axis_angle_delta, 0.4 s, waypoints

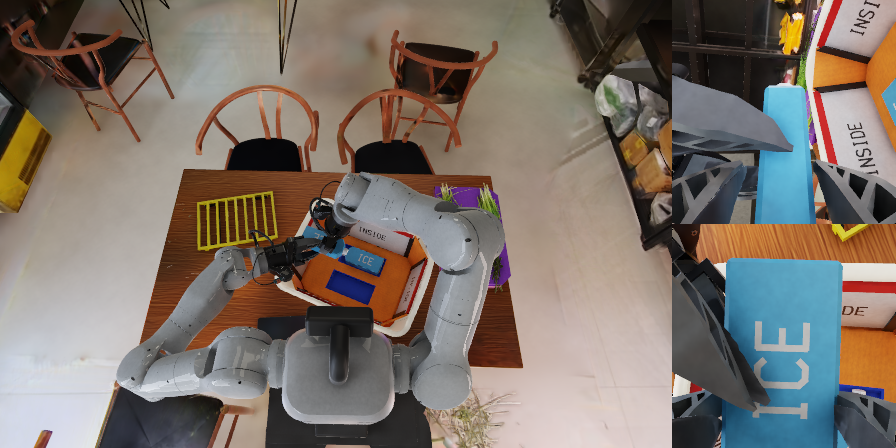R 366 44 243, -6 34 -94, 94 -30 -17, 60. L 356 69 240, 35 -92 -18, -13 14 -98, 39. Camera -129 -13 1305, 46 3 -89, 4 -100 -2

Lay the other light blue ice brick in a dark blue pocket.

right position: -0.2 -0.4 -0.4; rotation: -0.50 -0.68 -0.54 0.9; gripper: 5.0
left position: -2.6 5.2 1.0; rotation: 0.67 0.73 -0.13 0.2; gripper: 4.0
